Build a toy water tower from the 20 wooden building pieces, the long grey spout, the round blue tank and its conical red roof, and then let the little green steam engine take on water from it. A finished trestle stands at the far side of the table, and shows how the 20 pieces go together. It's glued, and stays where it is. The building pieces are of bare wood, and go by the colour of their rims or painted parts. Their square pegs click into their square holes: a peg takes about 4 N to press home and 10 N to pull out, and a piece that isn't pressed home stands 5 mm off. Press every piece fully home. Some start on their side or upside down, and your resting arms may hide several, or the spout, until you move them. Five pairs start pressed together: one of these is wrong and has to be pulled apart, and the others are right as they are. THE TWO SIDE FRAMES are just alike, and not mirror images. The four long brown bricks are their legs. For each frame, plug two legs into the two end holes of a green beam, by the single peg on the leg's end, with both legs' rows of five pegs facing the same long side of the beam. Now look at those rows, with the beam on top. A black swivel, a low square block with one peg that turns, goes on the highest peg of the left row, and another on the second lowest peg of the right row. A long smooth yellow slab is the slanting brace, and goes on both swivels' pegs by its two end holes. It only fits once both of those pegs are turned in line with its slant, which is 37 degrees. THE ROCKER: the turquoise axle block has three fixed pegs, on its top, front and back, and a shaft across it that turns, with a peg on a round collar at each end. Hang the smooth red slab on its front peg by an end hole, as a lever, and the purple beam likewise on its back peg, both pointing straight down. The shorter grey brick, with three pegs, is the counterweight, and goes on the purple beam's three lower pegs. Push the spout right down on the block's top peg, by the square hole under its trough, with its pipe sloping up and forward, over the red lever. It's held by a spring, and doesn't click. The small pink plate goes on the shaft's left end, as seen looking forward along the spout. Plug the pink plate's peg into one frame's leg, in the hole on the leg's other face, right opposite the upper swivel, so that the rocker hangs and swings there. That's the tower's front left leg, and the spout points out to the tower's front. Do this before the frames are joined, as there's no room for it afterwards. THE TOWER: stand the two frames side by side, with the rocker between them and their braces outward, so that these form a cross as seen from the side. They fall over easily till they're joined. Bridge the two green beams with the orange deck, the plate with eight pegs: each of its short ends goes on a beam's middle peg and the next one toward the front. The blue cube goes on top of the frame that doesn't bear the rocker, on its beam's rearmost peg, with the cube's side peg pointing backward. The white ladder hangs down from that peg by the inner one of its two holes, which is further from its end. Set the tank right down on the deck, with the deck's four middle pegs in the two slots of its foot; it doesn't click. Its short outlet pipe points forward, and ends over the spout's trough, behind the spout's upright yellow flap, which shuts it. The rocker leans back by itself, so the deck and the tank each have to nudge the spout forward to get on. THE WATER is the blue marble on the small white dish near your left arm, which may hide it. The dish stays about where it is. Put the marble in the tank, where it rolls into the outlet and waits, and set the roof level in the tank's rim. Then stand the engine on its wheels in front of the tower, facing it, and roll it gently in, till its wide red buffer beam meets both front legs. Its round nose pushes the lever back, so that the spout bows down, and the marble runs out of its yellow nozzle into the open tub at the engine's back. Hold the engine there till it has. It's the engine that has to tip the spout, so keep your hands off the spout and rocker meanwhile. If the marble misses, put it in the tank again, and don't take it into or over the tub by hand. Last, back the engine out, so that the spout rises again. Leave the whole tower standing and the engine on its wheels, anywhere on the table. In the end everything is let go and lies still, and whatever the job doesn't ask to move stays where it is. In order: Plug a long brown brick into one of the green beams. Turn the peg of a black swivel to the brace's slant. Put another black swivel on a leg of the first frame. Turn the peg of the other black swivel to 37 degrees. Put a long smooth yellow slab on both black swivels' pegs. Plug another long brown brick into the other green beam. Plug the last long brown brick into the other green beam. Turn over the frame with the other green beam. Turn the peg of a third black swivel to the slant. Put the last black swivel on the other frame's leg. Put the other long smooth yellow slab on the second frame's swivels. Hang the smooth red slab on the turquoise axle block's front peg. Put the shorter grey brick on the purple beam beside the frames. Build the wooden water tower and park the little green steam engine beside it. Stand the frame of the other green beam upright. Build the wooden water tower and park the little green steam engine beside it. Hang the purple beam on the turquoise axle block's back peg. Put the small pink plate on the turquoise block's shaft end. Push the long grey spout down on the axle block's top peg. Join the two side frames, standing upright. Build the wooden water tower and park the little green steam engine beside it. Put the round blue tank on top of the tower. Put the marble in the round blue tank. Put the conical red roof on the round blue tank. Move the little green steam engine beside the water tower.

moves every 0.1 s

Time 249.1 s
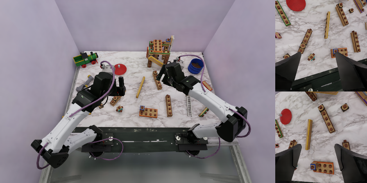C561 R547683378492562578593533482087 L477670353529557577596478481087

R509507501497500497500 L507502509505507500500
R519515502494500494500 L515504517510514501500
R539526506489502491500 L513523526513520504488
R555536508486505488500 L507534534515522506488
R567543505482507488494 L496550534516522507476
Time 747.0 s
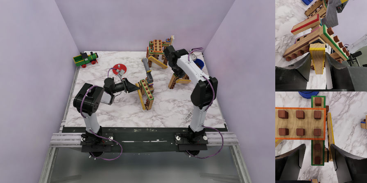C561 R582694399562571534548500412066 L508702373593501536522420444031

R501503500
R501503500
R501503500
R500503500
R500503500
R500502500
R500502500
R500502500
R500502500
R500502500
R500502500
R500502500
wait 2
R500502500500500500460
R500502500500500500460
R500502500500500500460
R500501501500500500470
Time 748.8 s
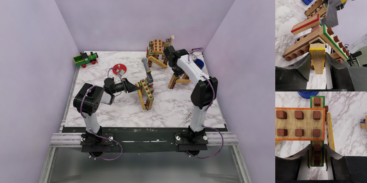C561 R582695398563571533547499412031 L508702373593501536522420444031

R500501501500500500470
R500501501500500500470
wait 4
R499488501499497500490
R499475501499494499490
R493465497497485503490
R487456491496477507490
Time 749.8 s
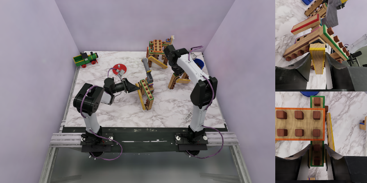C561 R581694399560572533553495415031 L508702373593501536522420444031

R484449477496465509490
R479442466498456513490
R478439457503448513490
R477439457508444511490
R475449460513441508490
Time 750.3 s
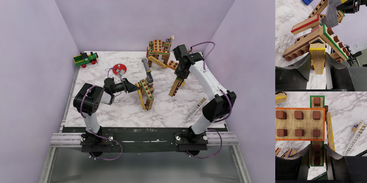C561 R576682382529583548588497452031 L508702373593501536522420444031

R471458464517440505490
R469469466521441503490
R468473467525442502490
R468477473528450502490
R467479479530457503490
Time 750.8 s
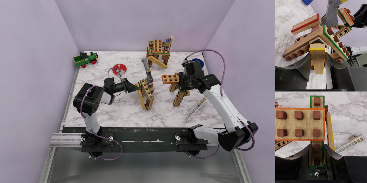C561 R572683362493579561599500512031 L508702373593501536522420444031

R463490492524469504490
R459501501517477504490
R459505509511484504490
R462505511508489504490
R472493514510494506490
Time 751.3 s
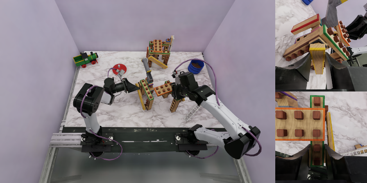C561 R564693356481578559593496536031 L508702373593501536522420444031

R479483516512496507490
R483482513510497508490
R485481512510498507490
R485481511510498507490
R485481511510498507490
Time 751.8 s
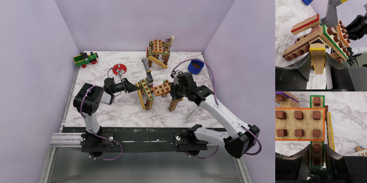C561 R562693357479577560593496537031 L508702373593501536522420444031

R486481511509498507490
R489482511509499507490
R492484509507500506490
R494486507506500505490
R496490504504500503490
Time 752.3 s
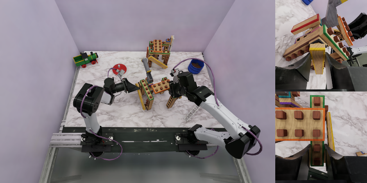C561 R560690359476572565593497538031 L508702373593501536522420444031

R497493502
R499496500
R500498500
R500498500
R500498500
R500498500
R500498500
R500498500
R500498500
R500498500
hold
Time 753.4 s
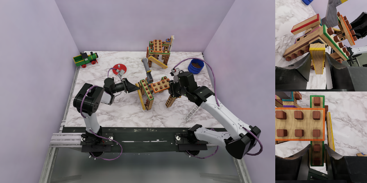C561 R559688360474570566593498538031 L508702373593501536522420444031

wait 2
R502501499
hold
R497504505500500500490
R492507510
R489512514
R487515517499500500490
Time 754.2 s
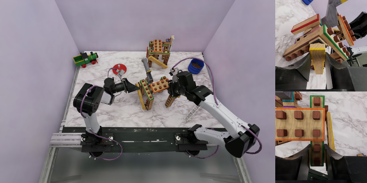C561 R557690361474571565592498538031 L508702373593501536522420444031

R488512519
R490508520
R491503520501500501490
R491498520
R491493518
